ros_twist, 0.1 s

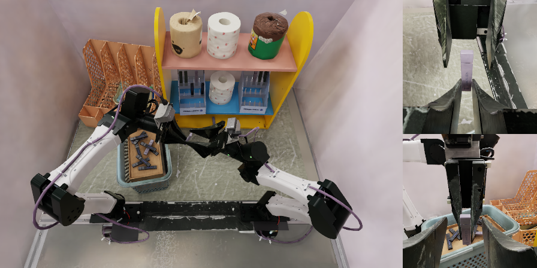R 177 -3 335, 22 88 42, 97 -22 -6, 46. L 183 25 305, -22 -95 -20, -98 21 6, 12. Camera -178 -8 951, 51 -3 -86, -1 -100 3

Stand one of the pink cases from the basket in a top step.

right_twist: {linear: {x: -0.001, y: 0.009, z: -0.001}, angular: {x: -0.01, y: 0.07, z: 0.06}}
right_gripper: {position: 0.046}
left_twist: {linear: {x: 0.000, y: 0.000, z: 0.000}, angular: {x: 0.00, y: 0.00, z: 0.00}}
left_gripper: {position: 0.000}
